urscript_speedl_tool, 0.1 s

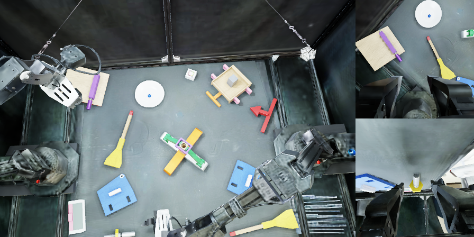R -123 938 -94, -63 77 -4, 7 1 -100, 46. L -323 703 314, 15 97 17, 74 1 -67, 43. Camera 981, -1 95 32, 100 1 0

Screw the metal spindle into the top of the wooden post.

speedl(in_tool([-0.025, 0.012, 0.074, 0.00, 0.00, 0.00]), a=5) # right
rq_move(84) # right
speedl(in_tool([0.000, 0.000, 0.000, 0.00, 0.00, 0.00]), a=5) # left
rq_move(95) # left
